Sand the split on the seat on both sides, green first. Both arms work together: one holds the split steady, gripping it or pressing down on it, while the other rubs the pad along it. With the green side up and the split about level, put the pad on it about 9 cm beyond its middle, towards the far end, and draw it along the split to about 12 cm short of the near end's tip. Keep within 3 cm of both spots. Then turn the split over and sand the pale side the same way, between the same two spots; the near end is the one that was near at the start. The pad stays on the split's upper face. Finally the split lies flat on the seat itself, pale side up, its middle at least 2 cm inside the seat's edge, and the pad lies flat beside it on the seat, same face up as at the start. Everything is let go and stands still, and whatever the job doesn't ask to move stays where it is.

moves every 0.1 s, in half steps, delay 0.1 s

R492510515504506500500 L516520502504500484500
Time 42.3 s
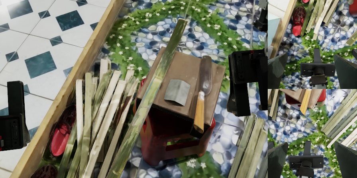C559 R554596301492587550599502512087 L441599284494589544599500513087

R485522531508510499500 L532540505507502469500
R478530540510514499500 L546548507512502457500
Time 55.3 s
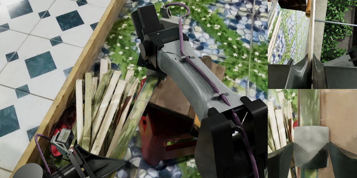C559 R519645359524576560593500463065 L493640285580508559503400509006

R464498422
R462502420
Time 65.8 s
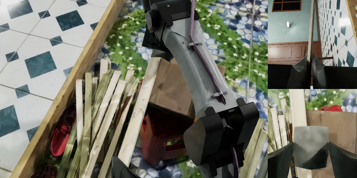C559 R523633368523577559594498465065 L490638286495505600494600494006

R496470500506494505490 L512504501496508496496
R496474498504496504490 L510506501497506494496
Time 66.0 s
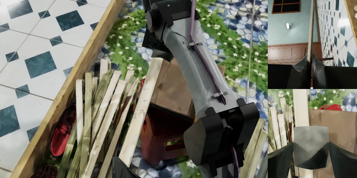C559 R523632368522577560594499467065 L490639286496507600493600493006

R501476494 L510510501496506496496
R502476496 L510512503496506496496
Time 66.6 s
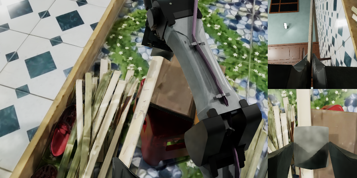C559 R522629368520577561595500468065 L490640286496508600495600492006

L510504503498506500496
R500504500 L510504503498506500496
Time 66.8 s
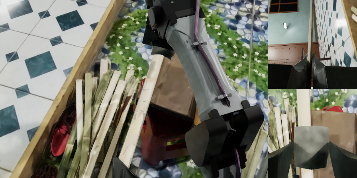C559 R523629368520577561595501468065 L490640286496508600495600492006

R500504500 L510502503498506500496
R500506502 L510502503498506500496
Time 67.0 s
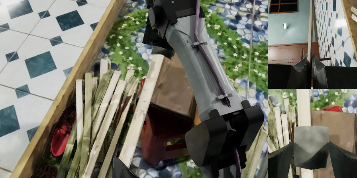C559 R523628368520576561595501468065 L490641286497509600495599491006

R500510500 L508500503
R500510500 L504496500
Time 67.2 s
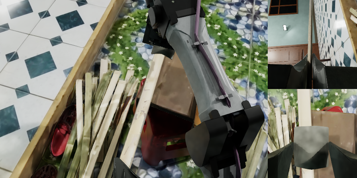C559 R523628368520576562595501468065 L491641286498509600494599490006

R500510500 L502496500
R500510500 L502496500
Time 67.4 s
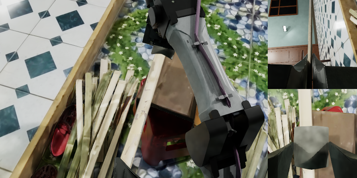C559 R523628368520576562595501468065 L491641286499510600494599490006

R500510500
R500510500
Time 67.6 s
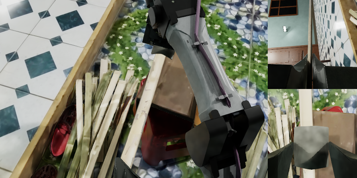C559 R523628368520576562595501468065 L491641286499510600494599490006

R500510500
R500510500
R500510500
R500508500
R500508500
R500508500
R493534513500496498490
R485562525500494498490
R489556513496494498490
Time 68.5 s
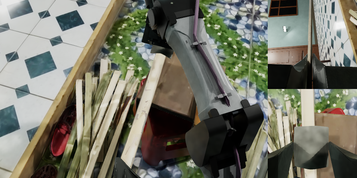C559 R522633371520576562595501469065 L492641286499510600494599490006

R493548505496494498490
R495554510
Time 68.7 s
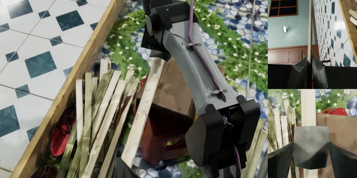C559 R522637372520575563595501469065 L492641286499510600494599490006

R498558502
R500542498
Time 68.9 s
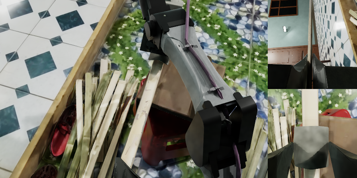C559 R521644372520577561595499470065 L492641286499510600494599490006

R500522500
R500514498
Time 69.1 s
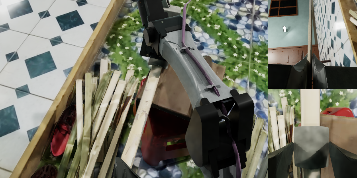C559 R521647373519576562596500470065 L492641286499510600495599490006

R498510484
R495510471
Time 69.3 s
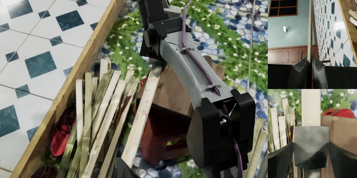C559 R521647373519575563596500471065 L492641286499510600495599490006

R486504444
R478498419
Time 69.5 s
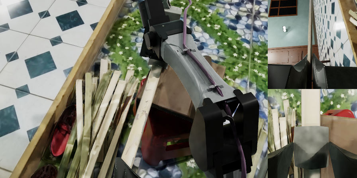C559 R522647371519574564595502470065 L492641286500510600495599490006

R476496421494500499490
R468498418
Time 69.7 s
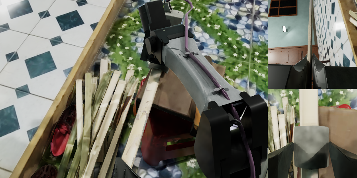C559 R521646366519575563595501470065 L492641286499509600495599491006

R468496416
R471494415
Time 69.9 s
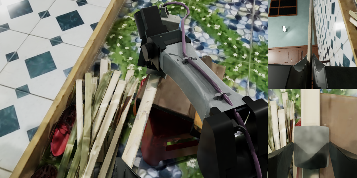C559 R518646359519575563596501470065 L492641286499509600496599491006

R469494412
R469494412
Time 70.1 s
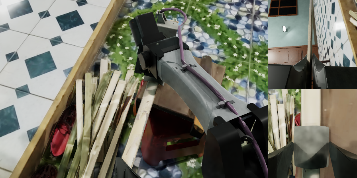C559 R516645353519575563596500471065 L492641286499509600495599491006

R471494415
R471494413
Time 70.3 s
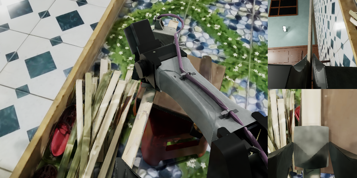C559 R514645347519575563596500472065 L492641286499509600495599491006

R471492411
R471494413
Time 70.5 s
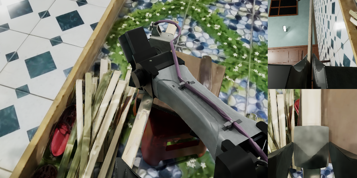C559 R512644340519576563596500472065 L492641286499509600495599491006

R471492413
R471492411
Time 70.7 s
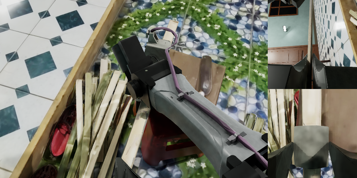C559 R510644336519575563596499472065 L492641286499509600495599491006

R473492415
R473494415
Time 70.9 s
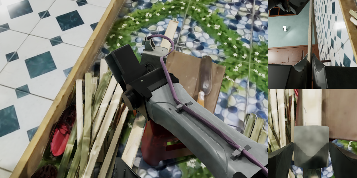C559 R508643329519576562596499472065 L492641286499509600495599491006

R473494413
R476494419
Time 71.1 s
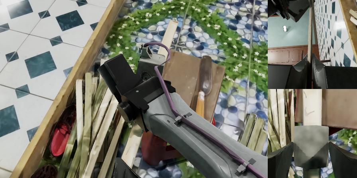C559 R506642321520576563596498472065 L492641286499509600495599491006

R474494419
R474496417502504504490
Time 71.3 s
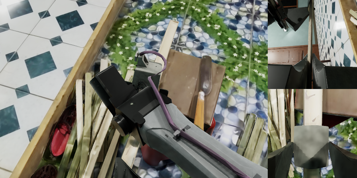C559 R504642315520576562596498472065 L492641286499509600495599491006

R477496427502504504490
R481498436502504504490
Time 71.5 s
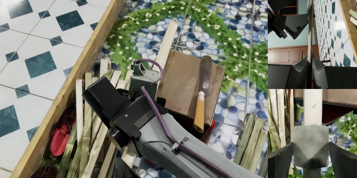C559 R502641309520575563596498473065 L492641286499509600495599491006

R482500442501506506490
R485496450501506506490
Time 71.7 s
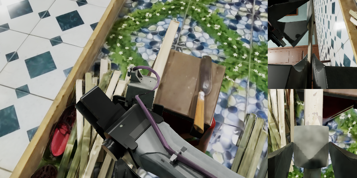C559 R501641306520575563596497472065 L492641286499509600495599491006

R488494463499504506490
R492472477499504506490
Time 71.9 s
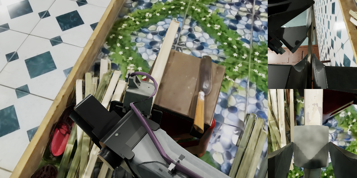C559 R500641303521575563596497472065 L492641286499509600495599491006

R495450485499502506490
R492420501503500508490 L498500500502498496496
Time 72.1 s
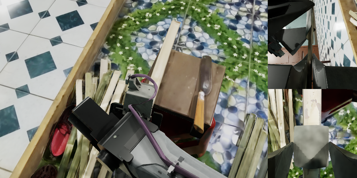C559 R501640301522576561596496471065 L492641286500509600495599491006

R488400517507500511490 L496500500505498492496
R488406523509500511490 L494504499503498492496
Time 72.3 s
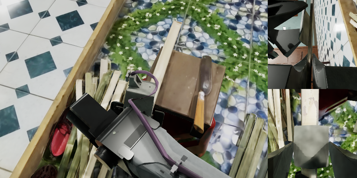C559 R500633301522577560596496471065 L493640286501507600499600493006

R512436539509506507490 L494514499501498490496
R539466552508512503490 L492518497502498482496
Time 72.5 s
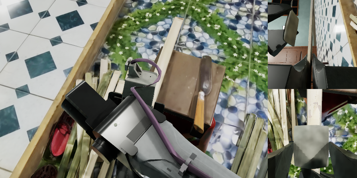C559 R500627303520576562595499470065 L493639287501506600501600494006

R547480553506512499490 L490522497502496480496
R546490559508512499490 L487526511498500478496
